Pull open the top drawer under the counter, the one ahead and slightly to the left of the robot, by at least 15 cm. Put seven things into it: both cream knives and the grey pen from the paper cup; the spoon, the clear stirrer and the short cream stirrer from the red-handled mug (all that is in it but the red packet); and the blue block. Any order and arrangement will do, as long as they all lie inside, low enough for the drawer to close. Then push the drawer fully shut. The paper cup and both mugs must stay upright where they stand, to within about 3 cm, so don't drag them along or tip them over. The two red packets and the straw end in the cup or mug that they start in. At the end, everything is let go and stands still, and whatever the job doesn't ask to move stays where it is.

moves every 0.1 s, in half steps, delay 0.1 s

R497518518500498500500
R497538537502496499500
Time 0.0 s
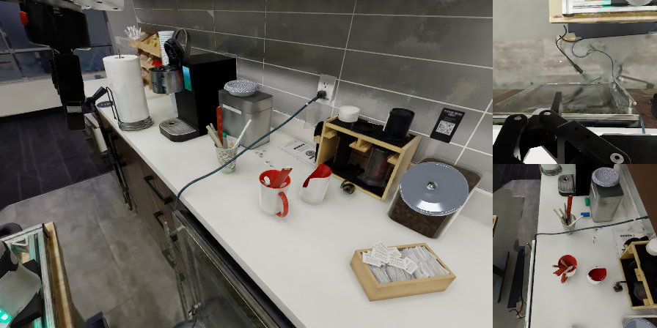C534 R431542340492597478439513578088e330488303

R509574567502492499500
R520604590504490499500
R531630610502488499500
R536644619502488499500
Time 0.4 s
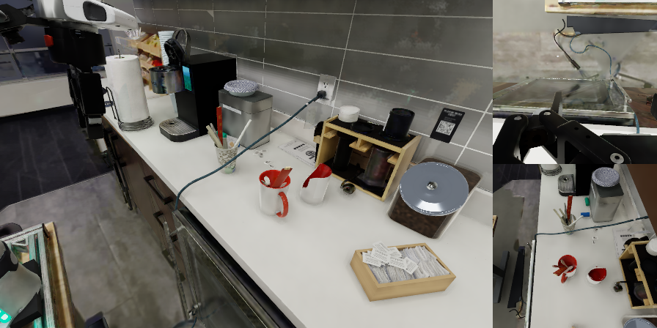C534 R433554350495598478434513574088e334486305

R540650624503488501460
R540652626503488501460
R538652626503486501460
R535650629502484499460
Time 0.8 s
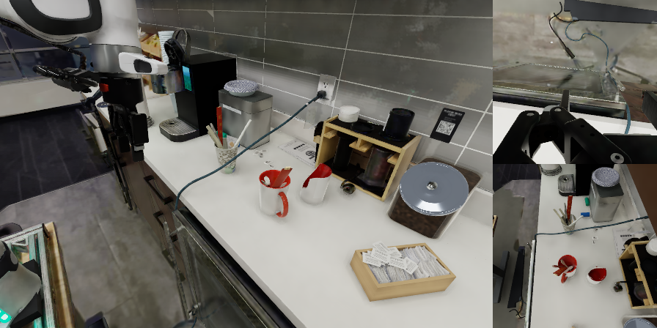C534 R439576367497598479428513568064e347481313

R522650634501480497466
R512648637500476494476
R492644639499468490487
R479640637497462484500
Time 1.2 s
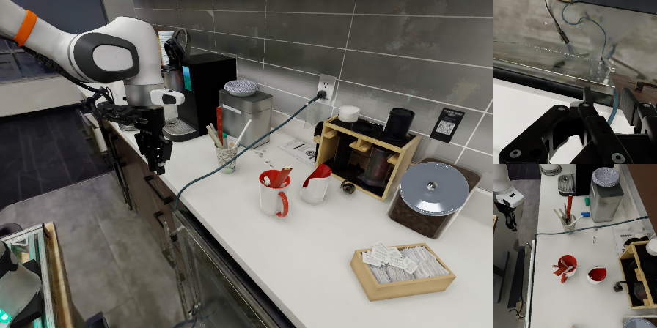C534 R441598387502598480420514558030e362478326

R455630634495452478500
R435620632496446474500
R409604628497438470500
R390592623495434466500
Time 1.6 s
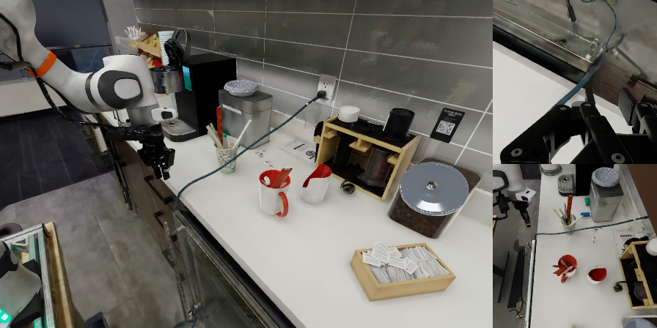C534 R432617406520596480409526533031e372480339

R374578618495430464500
R365570615497428463500
R362566614497428463500
R363566617497428463500
